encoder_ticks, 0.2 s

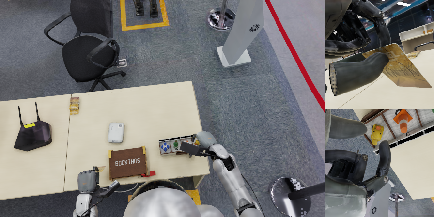R joints -14 -15 20 -101 44 35 20, 413 -175 158, -14 31 -94, 91 42 0, 21, tips -44 150 33, -12 171 84, -19 120 31, -40 123 35, -59 115 34. L joints 20 4 8 -97 -77 17 -11, 319 324 114, 60 4 -80, -80 -4 -60, 0, tips 45 -121 73, 39 -137 114, 16 -111 61, -1 -116 67, -23 -112 66. Camera 35 -6 1305, 46 -1 -89, -6 -100 -2
1891,1877,2271,900,2552,2446,2274,21,-44,150,33,-12,171,84,-19,120,31,-40,123,35,-59,115,34,2272,2088,2141,940,1174,2238,1927,0,45,-121,73,39,-137,114,16,-111,61,-1,-116,67,-23,-112,66

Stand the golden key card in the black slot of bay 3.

1891,1877,2271,900,2552,2446,2274,23,-44,150,33,-12,170,84,-19,120,31,-40,123,35,-59,115,34,2233,2115,2097,963,1180,2230,1972,0,45,-121,73,39,-137,114,16,-111,61,-1,-116,67,-23,-112,66
